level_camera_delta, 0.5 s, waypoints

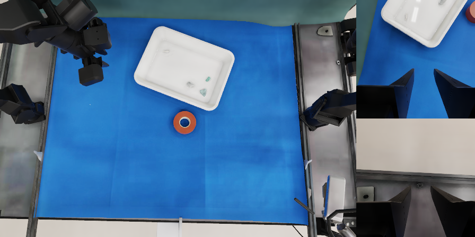R 602 741 369, 35 94 0, 3 -1 -100, 33. L -197 647 305, 37 93 8, 19 1 -98, 34. Camera 791, 3 98 19, 100 -3 0

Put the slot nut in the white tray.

R501540499500495507501 L500500500500500500499
